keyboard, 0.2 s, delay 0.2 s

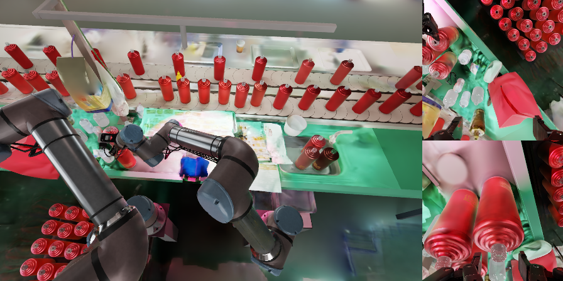R -461 846 502, -57 77 29, -45 0 -89, 49. L -641 542 372, -34 88 32, -69 0 -72, 87. Camera 1061, 1 84 54, 100 -1 0

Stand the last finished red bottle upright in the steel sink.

R> f1 x40
